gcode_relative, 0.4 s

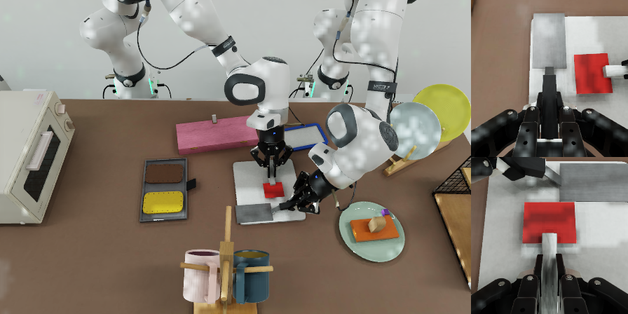R 497 115 44, 49 5 -87, 9 -100 -1, 15. L 608 168 45, 4 -49 -87, -100 -7 0, 19. Camera 1059 -28 894, -59 3 -81, 2 100 3

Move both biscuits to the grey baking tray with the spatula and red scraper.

T1 G91 G1 X0.0 Y-0.1 Z-9.8 A0.2 B-0.1 C-0.1 S0.3
T2 G91 G1 X-0.1 Y0.1 Z-0.9 A0.0 B0.0 C0.0 S0.0
